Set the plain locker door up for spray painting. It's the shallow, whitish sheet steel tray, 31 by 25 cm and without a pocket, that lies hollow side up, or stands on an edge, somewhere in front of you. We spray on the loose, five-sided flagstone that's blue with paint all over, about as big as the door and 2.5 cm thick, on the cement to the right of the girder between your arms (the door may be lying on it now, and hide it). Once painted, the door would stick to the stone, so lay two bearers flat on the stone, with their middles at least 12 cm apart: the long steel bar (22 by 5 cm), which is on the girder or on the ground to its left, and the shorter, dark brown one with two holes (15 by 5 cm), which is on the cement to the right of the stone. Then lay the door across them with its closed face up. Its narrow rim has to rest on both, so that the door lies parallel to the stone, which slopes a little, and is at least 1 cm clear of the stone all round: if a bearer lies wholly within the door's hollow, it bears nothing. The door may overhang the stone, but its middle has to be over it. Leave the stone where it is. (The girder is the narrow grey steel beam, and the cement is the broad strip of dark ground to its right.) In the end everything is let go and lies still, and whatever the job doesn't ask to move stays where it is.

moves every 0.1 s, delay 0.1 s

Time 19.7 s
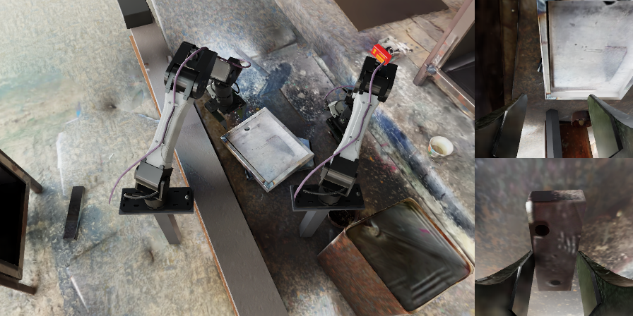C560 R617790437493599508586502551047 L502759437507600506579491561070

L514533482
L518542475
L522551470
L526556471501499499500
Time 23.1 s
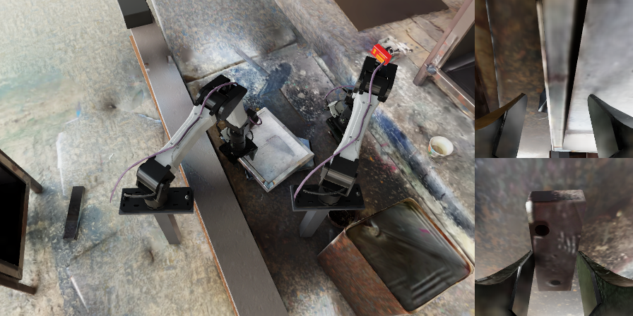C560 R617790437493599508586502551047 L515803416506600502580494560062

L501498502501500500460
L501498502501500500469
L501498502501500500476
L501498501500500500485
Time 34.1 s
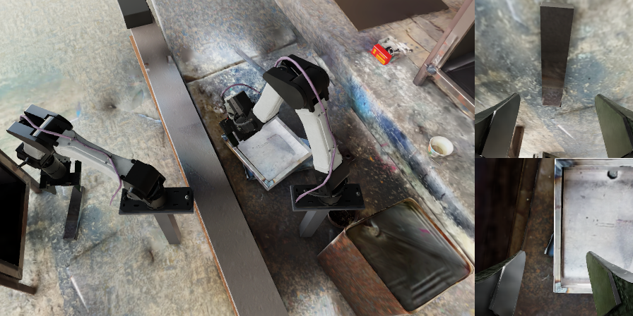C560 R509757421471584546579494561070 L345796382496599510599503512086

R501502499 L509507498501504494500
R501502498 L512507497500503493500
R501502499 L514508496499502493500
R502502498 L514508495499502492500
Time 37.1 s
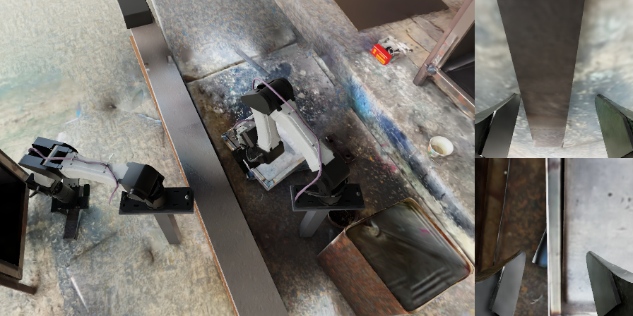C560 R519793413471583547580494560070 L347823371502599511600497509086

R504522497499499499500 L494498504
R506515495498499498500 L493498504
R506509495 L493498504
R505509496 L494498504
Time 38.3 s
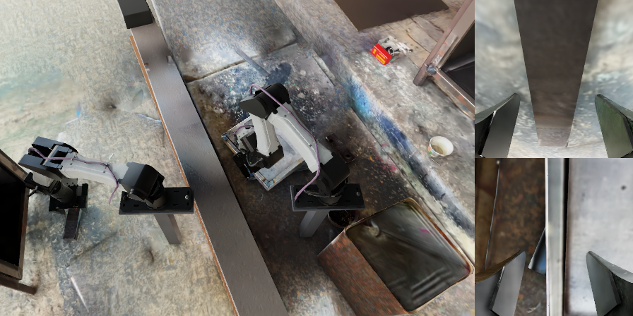C560 R521800412472584546579494560070 L345822371501599512600498509086

hold
hold
hold
hold
R501500500500500500460 L501502500
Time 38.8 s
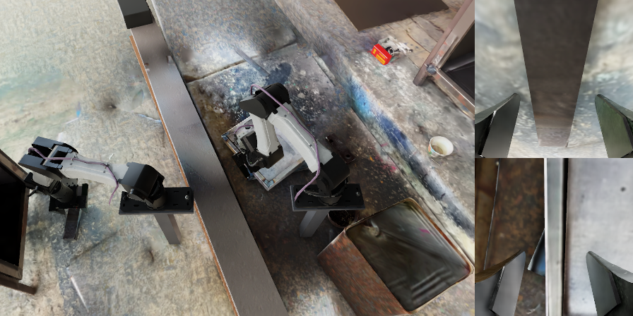C560 R521800412472584546579494560070 L345822371501599512600498509086

R500500500500500500460 L501503500
R500500500500500500460 L501503500
R501500500500500500469 L501503499
R501500500500500500476 L500503499500500500460
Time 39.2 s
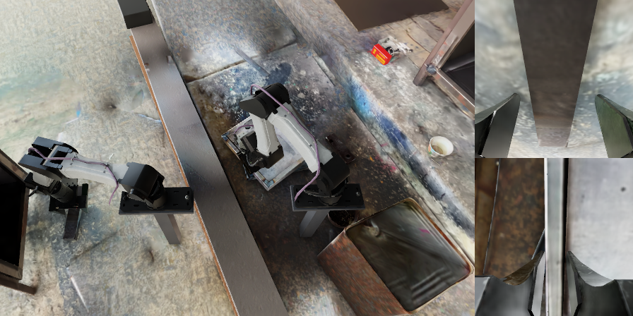C560 R520800412471584546579494561021 L345822371501599512600498509086

R501500500500501499484 L500503500500500500460
R501500500500501499484 L500502500500500500460
R501500500500501499484 L502501500500500500460
L503501499500500499460
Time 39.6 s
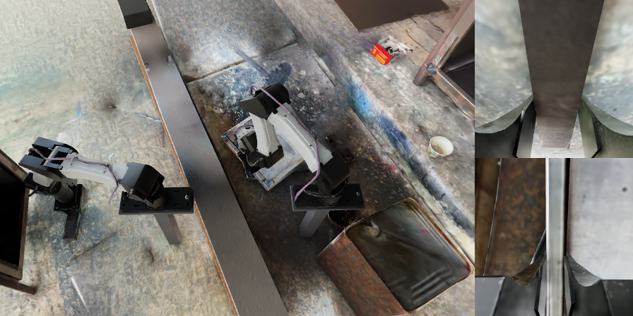C560 R520800412471584546579494561017 L344823371500599512600499509045

L503501499500500499460
L503502499500500499460
L503501500
L503501500
L503501499
L503501499
R502492499497500502490 L503501500
R503484497494500505490 L503501500
R503471496490500509490 L503492500
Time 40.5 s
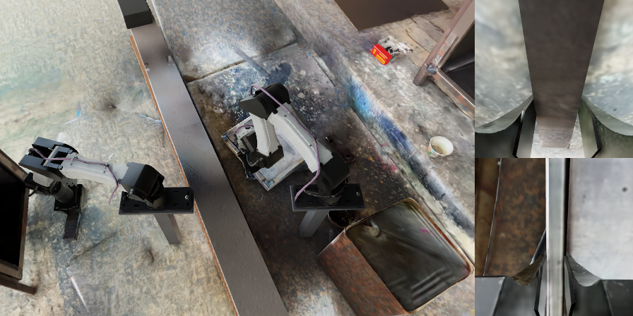C560 R520800412471584545579494561017 L344823371500599512600499509045

R503459498488500513490 L503482499
R502449502488501517490 L505464500
R500447507489502519490 L504445502
R500446511489502520490 L508427511
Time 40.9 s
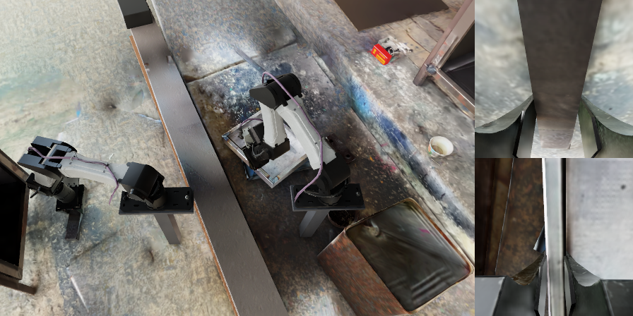C560 R523790410461586532578512562017 L353822370505599512600494508045

R501445513489503521490 L494411523500498504490
R503444515489504522490 L487400540501498510490
R506445514488504522490 L483398553503498514490
R508446517488503522490 L488401558504497515490
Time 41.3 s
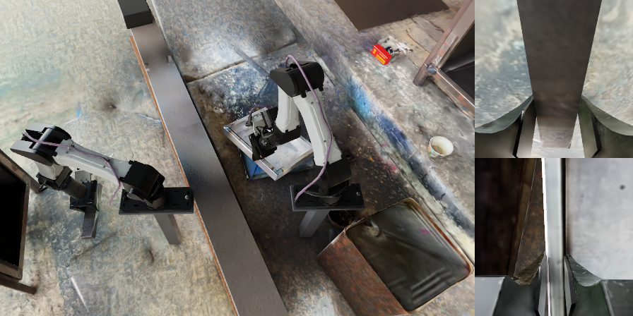C560 R525779413449583524576530558017 L367808371515599509598485509045

R510446519488503522490 L498409555504496514490
R513447521488503522490 L509416550503494511490
R516448522487503523490 L517419546503493509490
R519450523488503522490 L520419545502493509490
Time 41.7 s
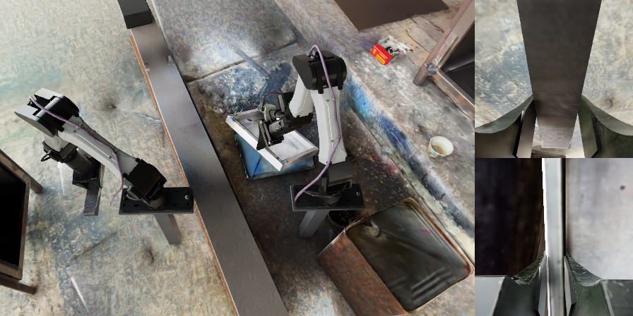C560 R528767417435575515570551551017 L375788385510599510599490508045

R522452523489502522490 L521417546503493508490
R521459520491502518490 L523416546503493508490
R520465517493502515490 L526416545502493508490
R513475513497502510490 L530417542502493506490
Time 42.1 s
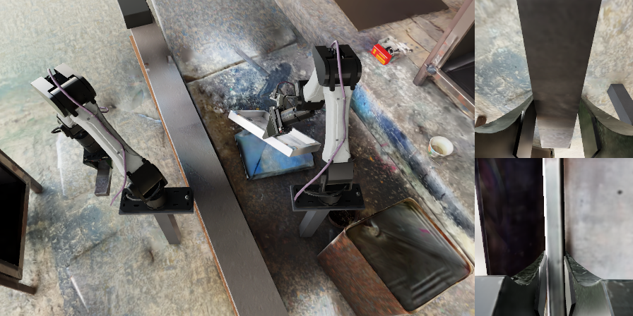C560 R533757423423563507560569541017 L387771398508599511599491510045

R508484508500501506490 L535419539501493505490
R505489506502501504490 L537419536501492505490
R504489507502501504490 L539419534500492505490
R504489507501502504490 L537419534501492505490
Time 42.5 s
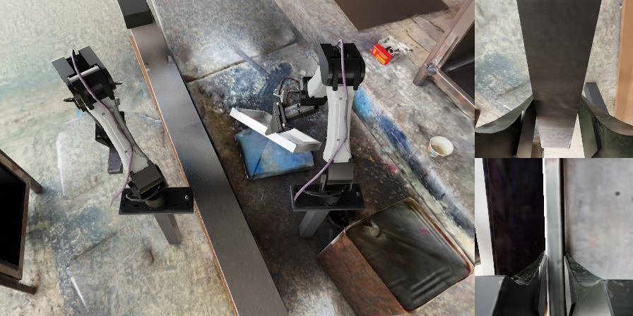C560 R535755424421561506558571540017 L401755411508599511599491511045

R504489507501502504490 L532419536502492505490
R504489507501502504490 L521425534504492506490
R504489507501502504490 L514431530505493507490
R503489508501502504490 L503443519506494507490
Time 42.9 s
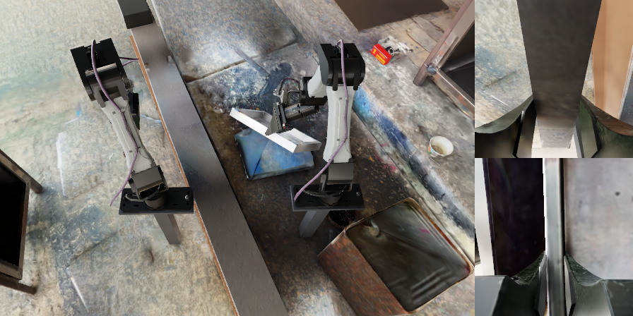C560 R535755424421561506558571540017 L414742420509599508598490515045

R502490507501502504490 L497453511505495507490
R501492506502501503490 L492458508505496507490
R500494504 L490460509506498507490
R499495504 L490460512508499507490
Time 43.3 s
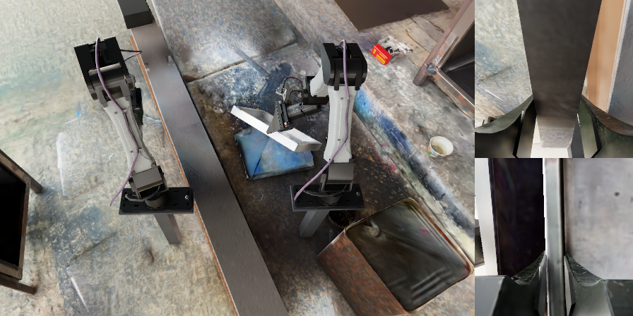C560 R536754425419559507557573539017 L417739420509599505598490518045

R499495503 L489460514509499507490
R499495503 L490462515509499507490
R499495503 L491468514508499506490
R499495503 L494477511507500504490
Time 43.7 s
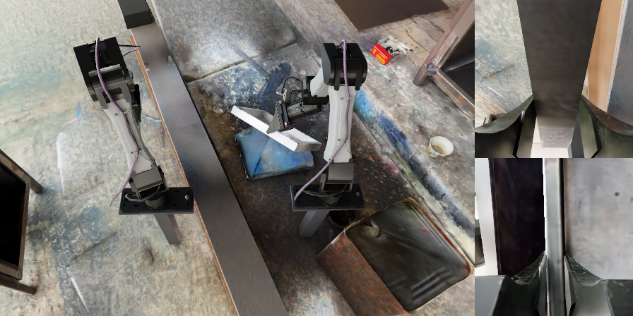C560 R536754425419559507556573539017 L415733422506600508598493519045

R499495503 L497488506504500502490
R499496503 L500496502
R498497502
R497497501 L500501502
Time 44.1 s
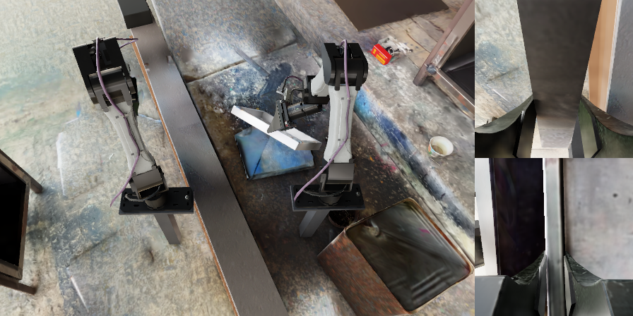C560 R536753425419559508557573539017 L414729423503599512598495519045

R497498501 L499501503
R497498501 L499501503
R497498501 L499501503
R497498500 L499501503
R498498500 L499501503
R498498500 L499501503
R497498500 L499501503
R498498500 L499501503
R498498500 L499501502
R498499500
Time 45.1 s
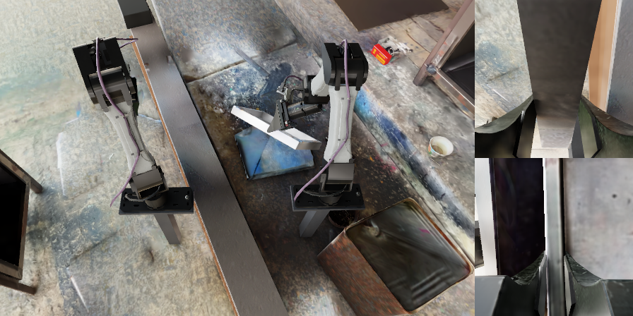C560 R536753426420559508557572539017 L414729423503599512598495519045

R498499500
R498499500
R498499500
R498499500
R502493504496500504490
R506487508493501507490
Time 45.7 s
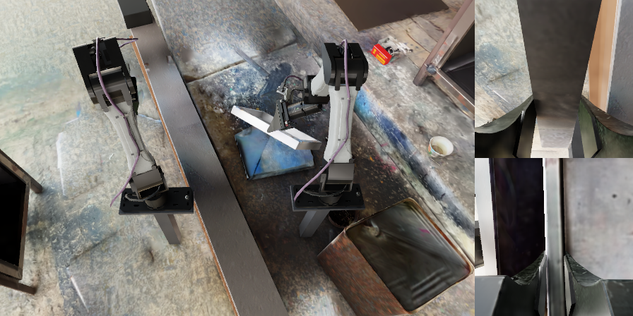C560 R536753426420559508557572539017 L414729424503599513598495519045

R510480515490502510490
R514478518487503514490
R515480517486502516490
R515483516486501518490
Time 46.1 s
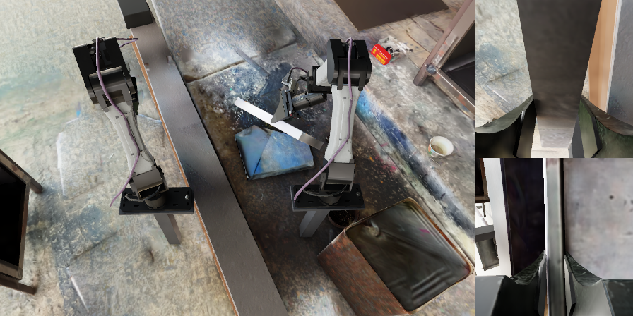C560 R540747433418556506555578530017 L414729424503599513598495519045

R514484514487501518490
R514484514487501517490
R514482513489502517490
R515479513489502518490
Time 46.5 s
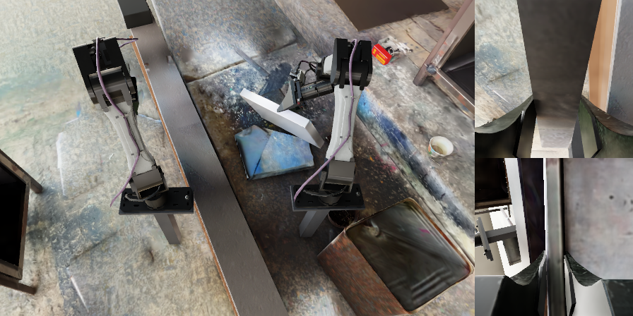C560 R546742442412548502547586518017 L414729424503599513598495519045

R516473500494504519490
R517465487497507522490
R513459472499510524490 L511501499
R508451464498513526490 L521501500
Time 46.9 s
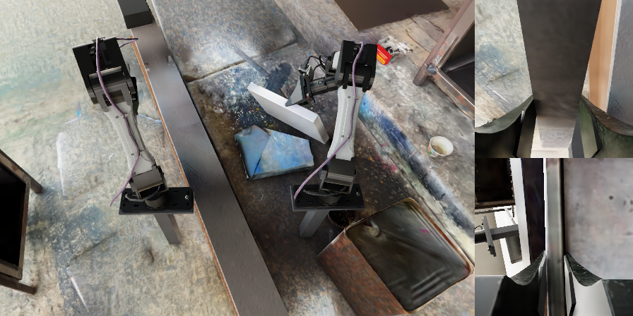C560 R554741444410544504544587521018 L414729424503599513598495519045

R501449470498516524490 L542501500500499500490
R497446486502518522490 L558498502
R497449500503520520490 L570496504502496499490
R500454505502520520490 L575496506502494499490
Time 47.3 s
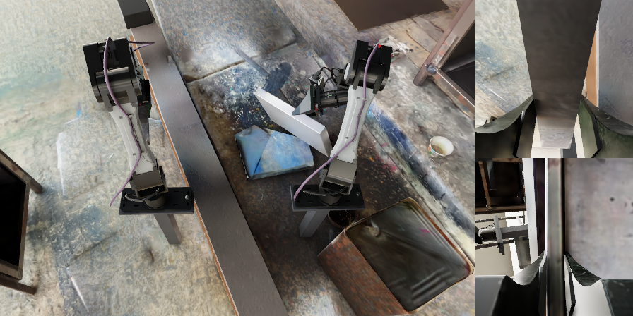C560 R558738433408538513539591516017 L427731423502599511599496516045

R500461507503518520490 L575498506502492499490
R500464506503516520490 L575501505502490499490
R497468504504514519490 L574505504502489499490
R496469503504512519490 L574508504501489499490
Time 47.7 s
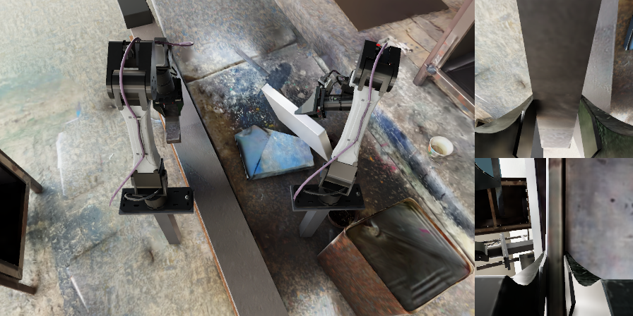C560 R560736432411537527541591509017 L453730425504599512599495515045

R495471503506510518490 L573515505501489499490
R497474505507509517490 L572522508500489499490
R496473506508505516490 L571532513500489499490
R496472506508502516490 L571537517500489499490
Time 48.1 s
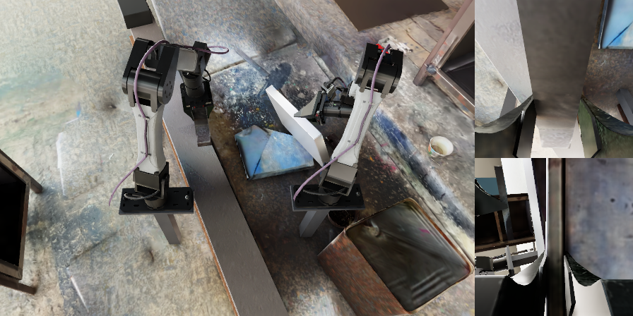C560 R559737431415536538539592501017 L479734423503599511598495518045

R495472505508500515490 L571540519502490499490
R495473503509499514490 L572540519502490498490
R495473501509498514490 L569545518502491498490
R495472500508497514490 L566549517502491498490
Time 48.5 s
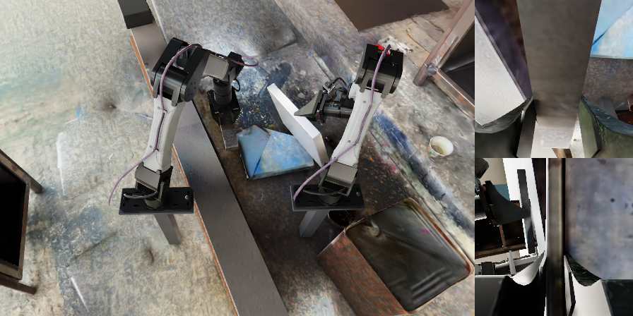C560 R560737432415536539539592500017 L499745427503599512597495522045

R494472500508497514490 L551558514501492498490
R494473500508497514490 L538564511501493499490
R494473499508497514490 L523569509500494499490
R494474500508497513490 L515572508500496500490
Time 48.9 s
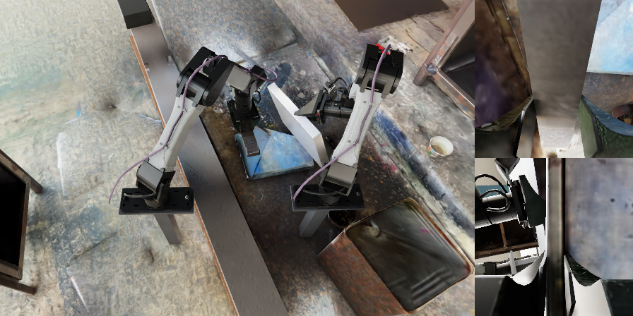C560 R560737432415534540537593500017 L515761429503599513597494525045

R494477499507497512490 L512569510501497499490
R494481499506498510490 L513564511502497498490
R495485498504498509490 L515556510503498498490
R495487498504498509490 L516550509503498497490
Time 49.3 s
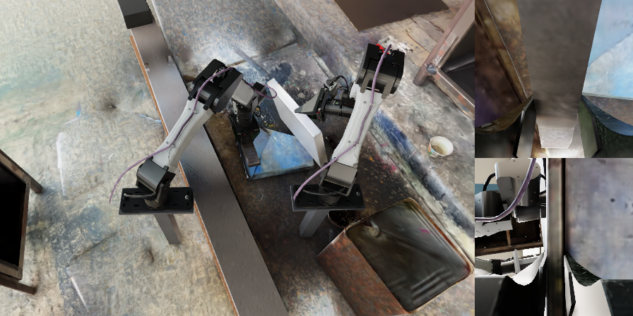C560 R559734432414530540534594504017 L516781430501599511596496528045

R495487498503498509490 L515544507502499497490
R495487498503498509490 L513540505501499498490
R495487498503498509490 L510530502
R495487498503498509490 L506520500
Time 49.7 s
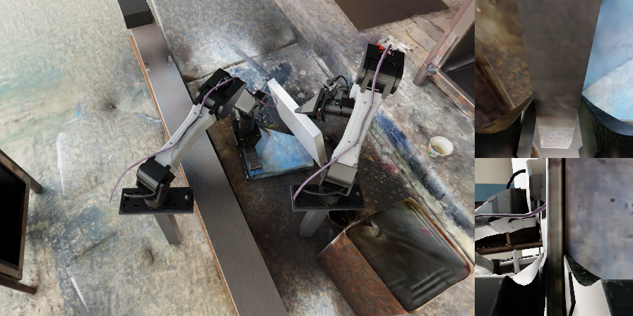C560 R559734432414530540534594504017 L519793432502599513596495528045

R495487498503498509490 L504513498
R495487498503498509490 L504510498
R495487498503498509490 L504510499
R495487498503498509490 L504510498
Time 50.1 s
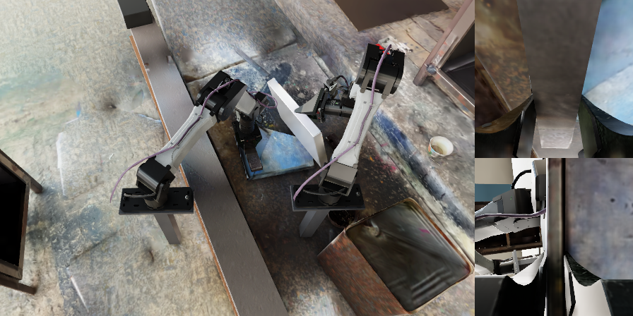C560 R559734432414530541534594504017 L519794432502599514596494528045

R495487498503498509490 L503510498
R495487498503497509490 L501508496
R495487498503497508490 L500506497
R495487498503497508490 L500503499
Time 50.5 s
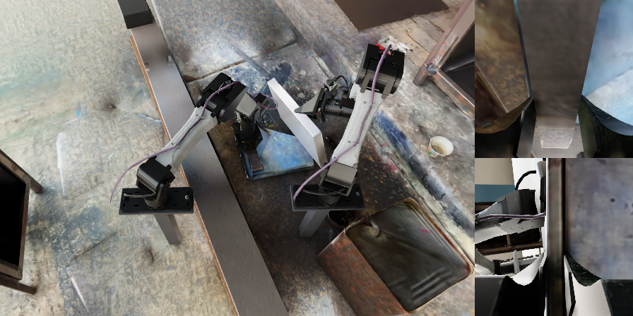C560 R559734432414530541534594504017 L520797432502599513596494529045

R495487498503497509490
R495487498503497508490 L502498502
R496486499503498508490 L501498502
R496486500503498508490
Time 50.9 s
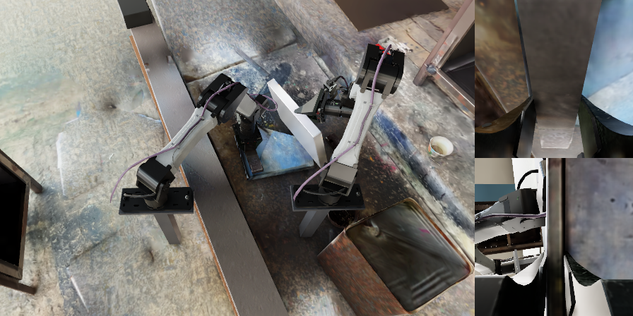C560 R559734432414530540534594503017 L520797432502599513596494529045

R496486500504498508490
R496486500504498508490
R496486500504498508490 L500504500
R496486500504498508490 L500509501501500499490
R496487500504498508490 L501513501
R496487499503498508490 L500517501
